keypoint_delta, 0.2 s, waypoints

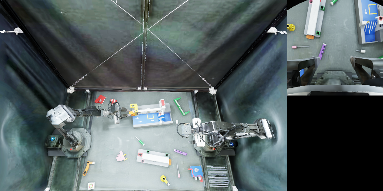R 298 966 205, -29 96 2, -1 -2 100, 62. L -70 1109 394, 96 27 11, -12 0 99, 19. Camera 1219, 3 90 43, 100 -3 0

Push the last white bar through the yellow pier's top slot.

R500500500 L512500503503500479498500518
